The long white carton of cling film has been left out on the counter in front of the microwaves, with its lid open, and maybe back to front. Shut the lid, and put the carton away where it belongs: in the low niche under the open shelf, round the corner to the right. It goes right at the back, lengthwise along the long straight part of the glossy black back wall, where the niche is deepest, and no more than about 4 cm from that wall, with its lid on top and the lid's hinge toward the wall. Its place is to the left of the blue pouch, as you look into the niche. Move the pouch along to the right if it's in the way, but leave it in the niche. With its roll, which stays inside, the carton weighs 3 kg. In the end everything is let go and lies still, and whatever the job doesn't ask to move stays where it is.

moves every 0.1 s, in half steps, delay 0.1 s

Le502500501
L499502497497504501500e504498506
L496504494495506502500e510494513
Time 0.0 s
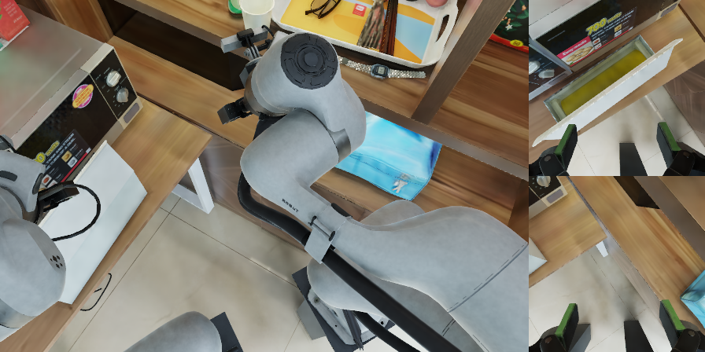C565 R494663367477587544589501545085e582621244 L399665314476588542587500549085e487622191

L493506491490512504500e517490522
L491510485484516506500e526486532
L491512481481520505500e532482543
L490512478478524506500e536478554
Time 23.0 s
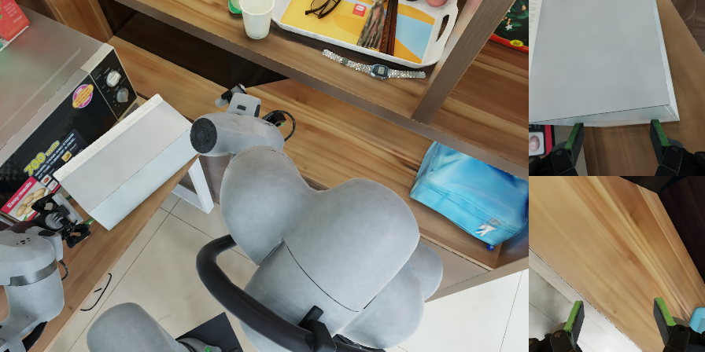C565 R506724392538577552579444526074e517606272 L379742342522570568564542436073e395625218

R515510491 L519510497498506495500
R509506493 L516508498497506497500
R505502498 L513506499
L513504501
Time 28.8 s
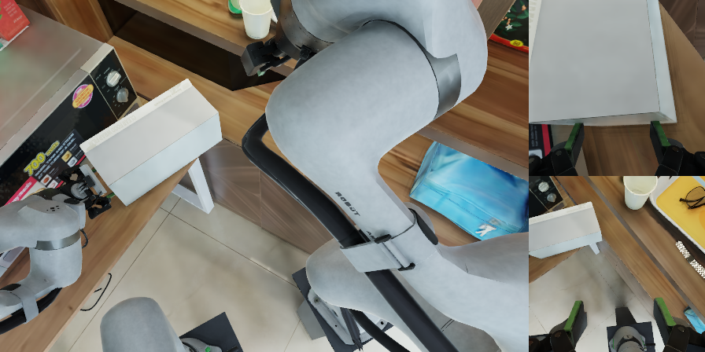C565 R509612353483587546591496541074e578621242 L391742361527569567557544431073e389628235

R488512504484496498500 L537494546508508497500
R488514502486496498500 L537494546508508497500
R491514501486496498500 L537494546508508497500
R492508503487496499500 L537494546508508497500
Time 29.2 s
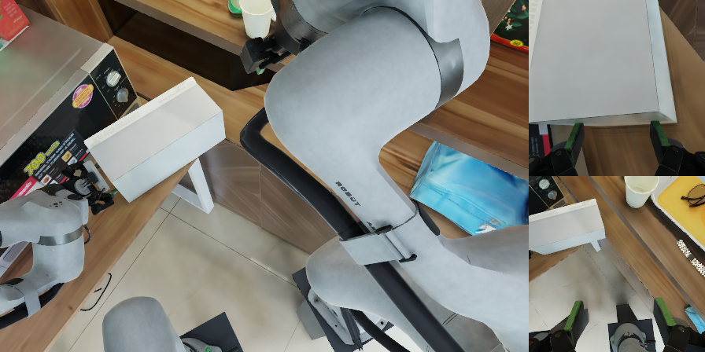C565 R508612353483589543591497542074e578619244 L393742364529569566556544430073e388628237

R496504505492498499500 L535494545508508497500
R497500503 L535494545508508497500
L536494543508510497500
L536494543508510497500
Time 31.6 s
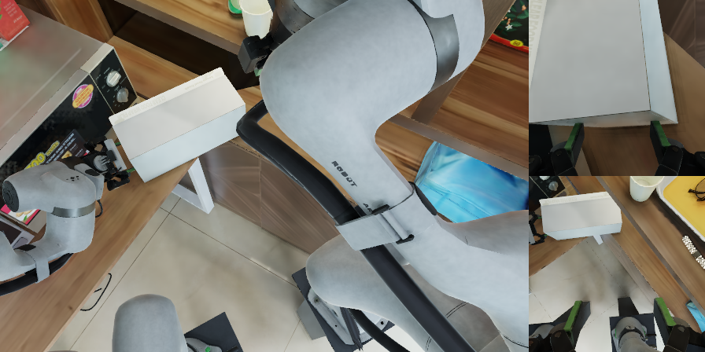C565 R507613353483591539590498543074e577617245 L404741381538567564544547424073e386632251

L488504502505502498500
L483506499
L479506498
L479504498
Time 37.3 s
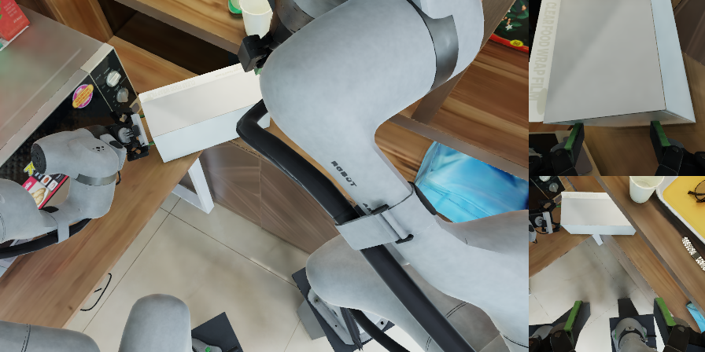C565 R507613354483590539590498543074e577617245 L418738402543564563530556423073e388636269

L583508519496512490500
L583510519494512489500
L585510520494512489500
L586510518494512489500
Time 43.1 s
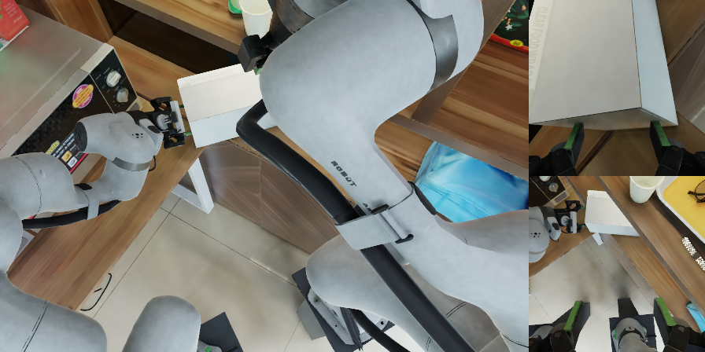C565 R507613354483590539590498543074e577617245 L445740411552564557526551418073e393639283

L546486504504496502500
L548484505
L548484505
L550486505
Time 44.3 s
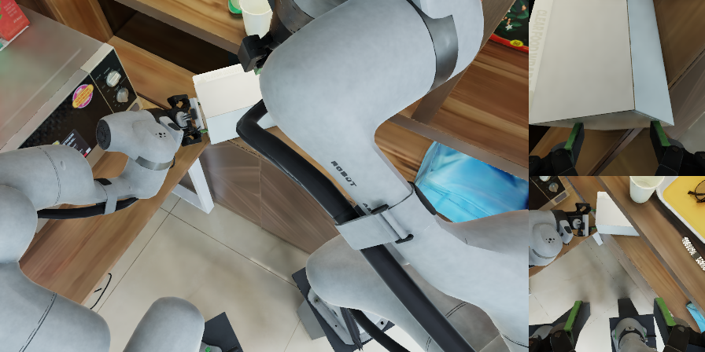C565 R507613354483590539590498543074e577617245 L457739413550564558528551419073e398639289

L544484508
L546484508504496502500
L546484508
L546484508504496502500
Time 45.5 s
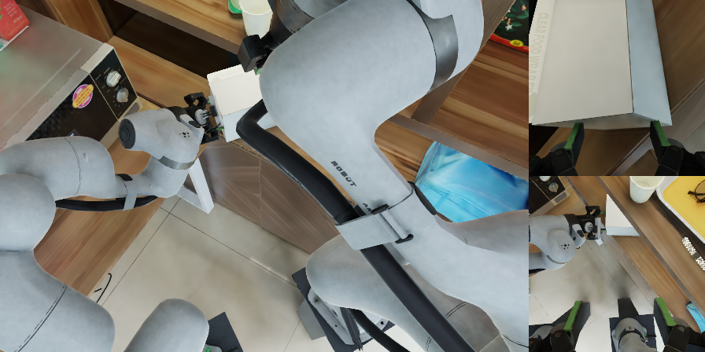C565 R507613354483590539590498543074e577617245 L468739415548564560531551420073e402639294

L470506516503498499492
L438516518503500499494
L429524520503500497492
L420530521504500500491
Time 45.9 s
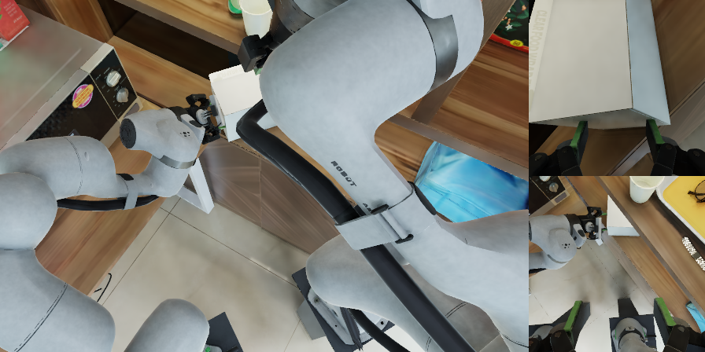C565 R507613354483590539590498543074e577617245 L468740415550564558532549419063e402640295

L420532525504500500482
L427530530506500500488
L434524544506500500473
L440520555506500500482
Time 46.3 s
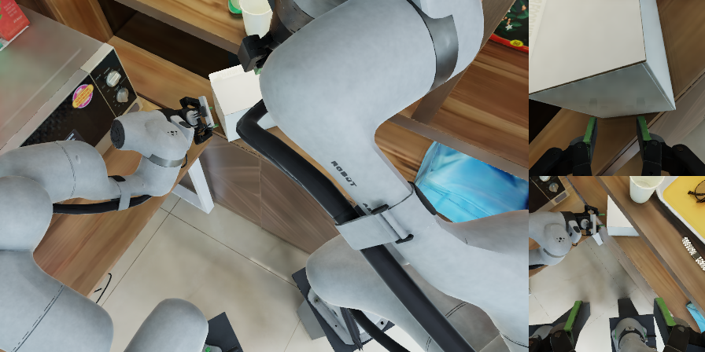C565 R507613354483590539590498543074e577617245 L462745417552563557533547418044e399645295

L442518567506500502466
L444518572506500502475
L450514574504502502474
L452510573503502499484
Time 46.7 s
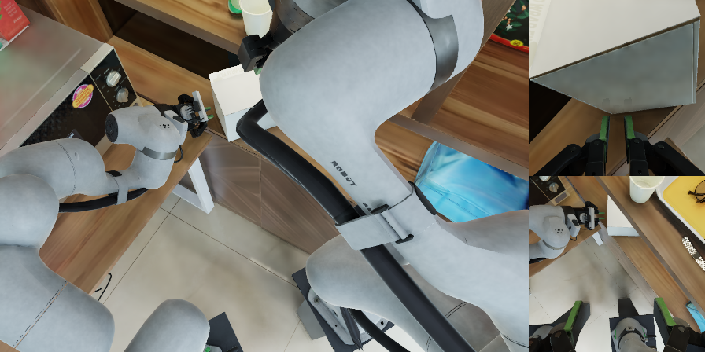C565 R507613354483590539590498543074e577617245 L459747423555562556534545417011e399649297

L456502569500502494493
L462494565500502489500
L468492561499500487500
L473490556497500486500
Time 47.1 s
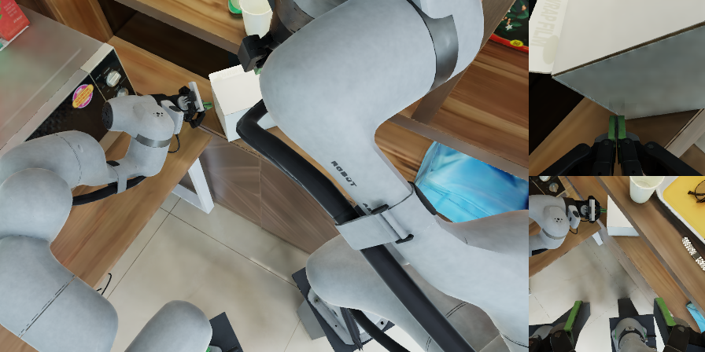C565 R507613354483590539590498543074e577617245 L458747431561559552533541415000e402652301

L481496551499498491500
L490498546500496496500
L495502539503494499500
L501502533
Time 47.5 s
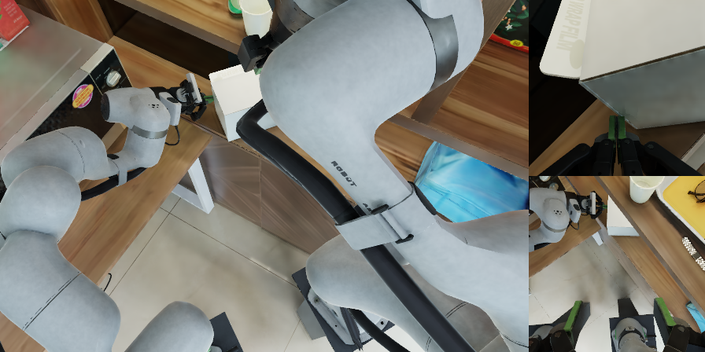C565 R507613354483590539590498543074e577617245 L460746435565557550534537414000e403656304

L509500530
L505502524
L506502518
L507502514
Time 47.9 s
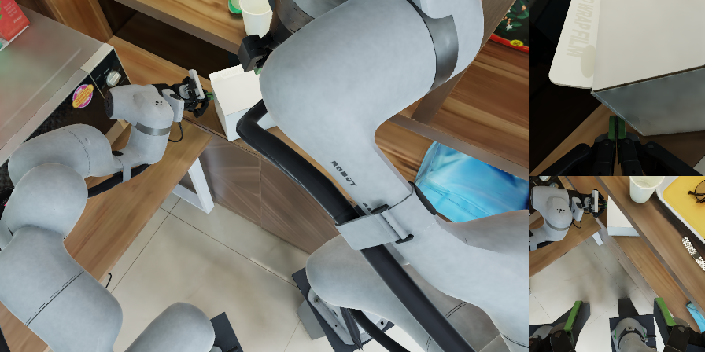C565 R507613354483590539590498543074e577617245 L462746439565556551535538414000e405657306

L506504511
L507504509
L505506509
L500506504
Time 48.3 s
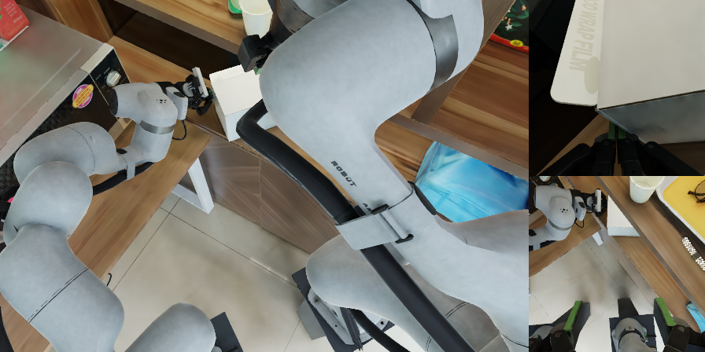C565 R507613354483590539590498543074e577617245 L464746440565556551535538414000e407658307

L497506503
L494506500
L494506500
L492506499
L494506500
L494506500
L492506499
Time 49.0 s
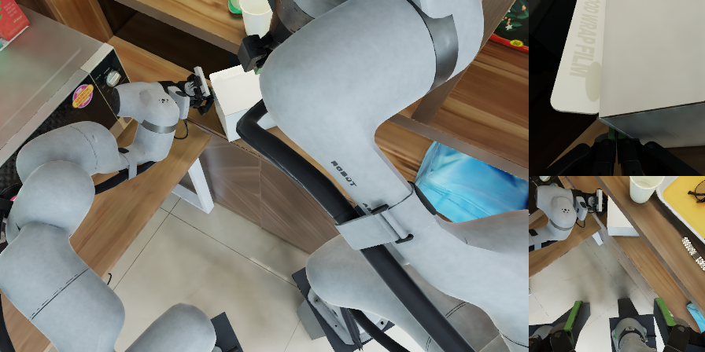C565 R507613354483590539590498543074e577617245 L465746441565556552535538415000e407658307

L492506499
L492504499
L492502499
L492500499
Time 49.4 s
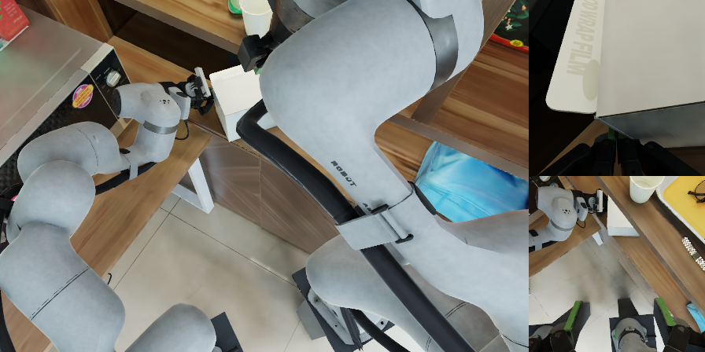C565 R507613354483590539590498543074e577617245 L465746441564556552536538415000e407658307

L494500500
L494498500
L494496500
L496496500
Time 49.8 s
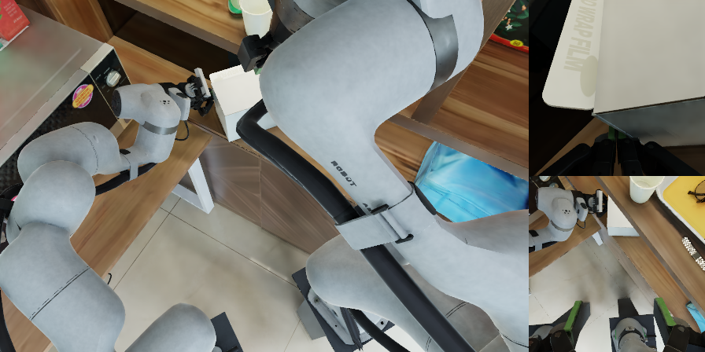C565 R507613354483590539590498543074e577617245 L464747441564556552536538415000e407658307

L496496500
L496496500
L496496500
L496496500
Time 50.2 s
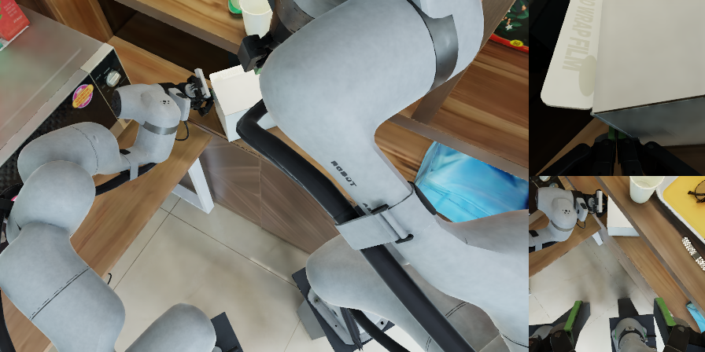C565 R507613354483590539590498543074e577617245 L464747441564556552536539415000e407658307

L507496505505502493500
L518498510510504487500
L529500514513506479500
L540502519516508472500
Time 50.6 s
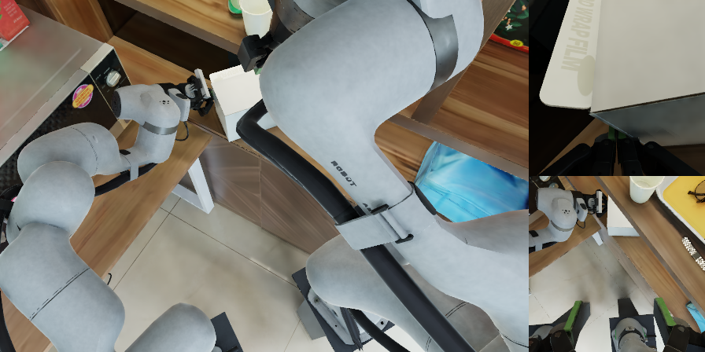C565 R507613354483590539590498543074e577617245 L465747441565555553535540415000e407659307

L540502512513508475500
L538502503508506480500
L539498495506504485500
L541496489503504488500
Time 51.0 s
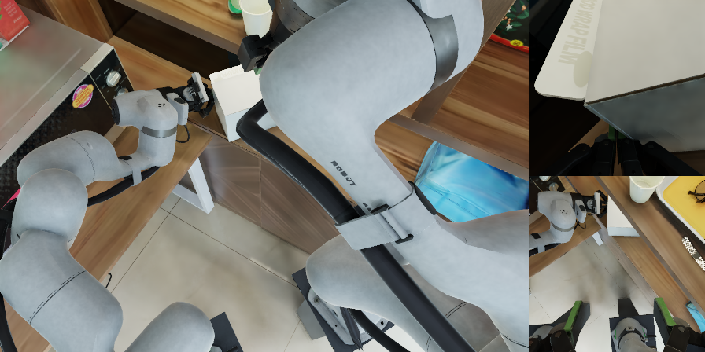C565 R507613354483590539590498543074e577617245 L465747441569548555537542417000e403665306

L544496483502504490500
L546496478501504492500
L547496470501506492500
L549496464501506492500
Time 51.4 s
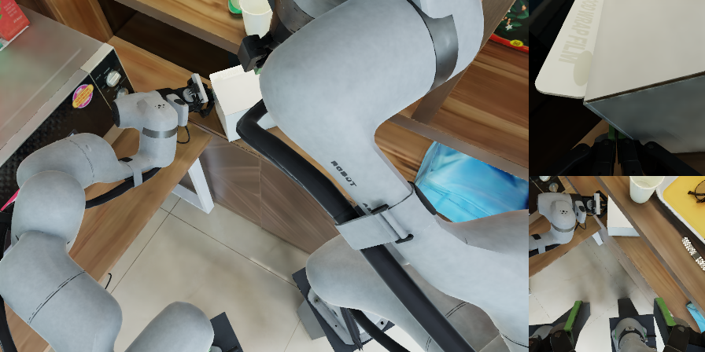C565 R507613354483590539590498543074e577617245 L466747441569546556538543418000e402666305

L551496461499508491500
L552496459497510492500
L550496458494514493500
L549498455493516495500
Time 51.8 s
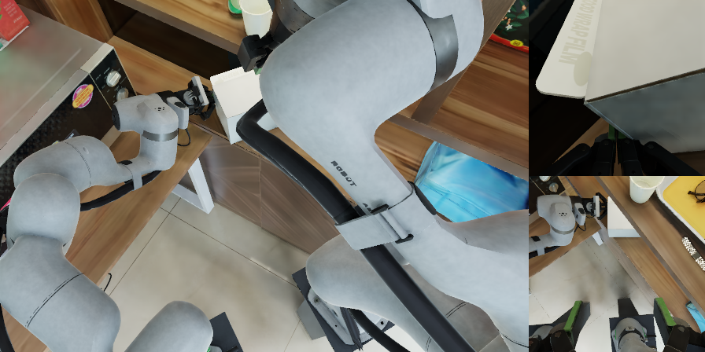C565 R507613354483590539590498543074e577617245 L466747439569546556538542418000e401666304

L551498450493518497500
L552498442491520496500
L552498437490522498500
L551498435487522499500
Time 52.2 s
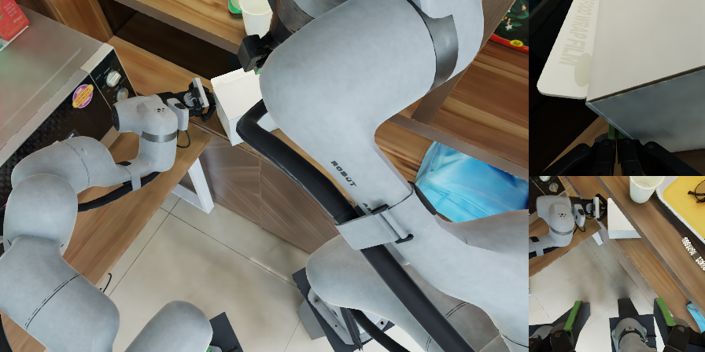C565 R507613354483590539590498543074e577617245 L467747436571546553536542417000e400665303

L552500433487522501500
L550498432487522501500
L551498428485522500500
L552498426484524502500
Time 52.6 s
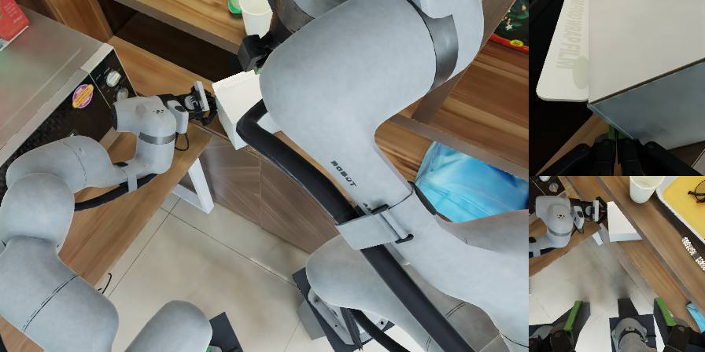C565 R507613354483590539590498543074e577617245 L469747431573549548530541414000e400661302

L552498426482524501500
L552498426481524503500
L553498425481522503500
L554500423481522505500
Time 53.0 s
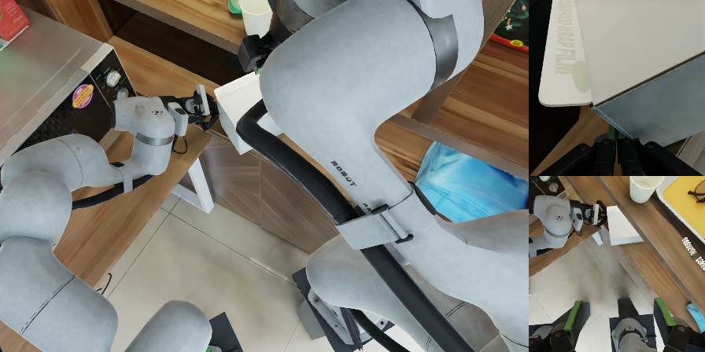C565 R507613354483590539590498543074e577617245 L471747426575551542524538411000e400657301

L554500421481524505500
L553500418482524506500
L553500420482524508500
L550500421482524508500
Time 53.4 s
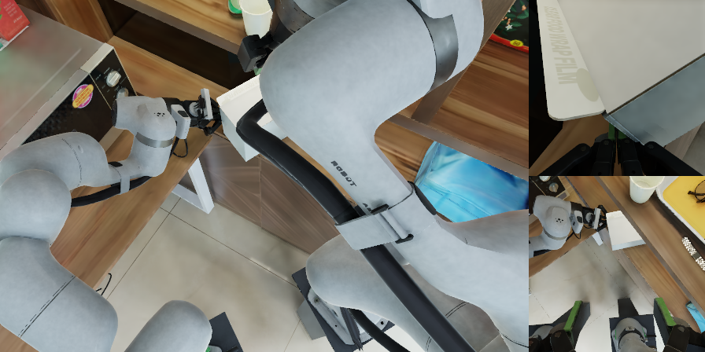C565 R507613354483590539590498543074e577617245 L475747419576554535517535408000e401653301

L550500421482524508500
L549500423482522508500
L550500426483522510500
L550500426483522510500
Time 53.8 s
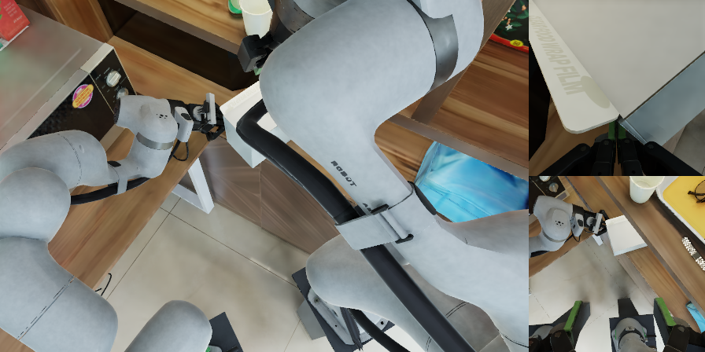C565 R507613354483590539590498543074e577617245 L478747413577557528510532406000e402649300

L552500426483522510500
L555500425483522510500
L557502426482522512500
L559502427482522512500e539454505
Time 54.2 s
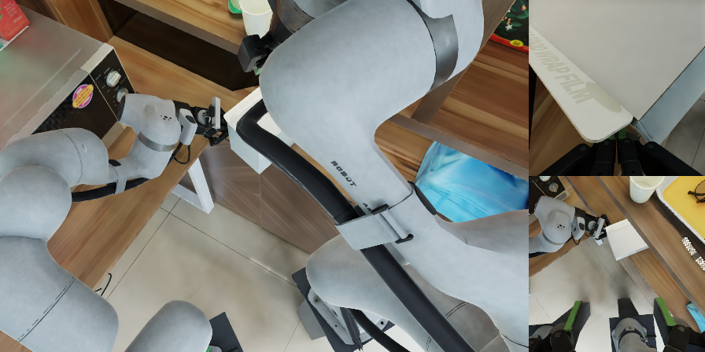C565 R507613354483590539590498543074e577617245 L482747407577561521503529404000e404645299

L560502428484524513500
L560500428484524513500
L562500428485522511500
L564500429485522511500
